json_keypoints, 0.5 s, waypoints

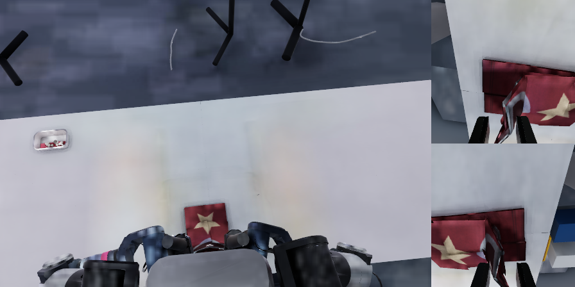R 89 -59 96, 4 30 -95, -100 10 -1, 23. L 88 71 96, -3 -31 -95, 99 15 -8, 23. Camera 1 -30 1305, 37 -2 -93, -10 -100 -2
{"right": {"points": [84.4, -95.1, 210.8, 110.8, -61.1, 96.7, 67.7, -56.9, 96.2]}, "left": {"points": [91.4, 107.6, 210.0, 109.3, 73.8, 94.1, 66.4, 67.3, 97.6]}}

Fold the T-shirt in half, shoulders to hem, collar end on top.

{"right": {"points": [101.6, -128.8, 205.5, 116.6, -94.1, 89.4, 72.4, -91.0, 93.2]}, "left": {"points": [104.1, 140.5, 203.6, 113.1, 105.9, 86.9, 69.7, 100.4, 93.6]}}
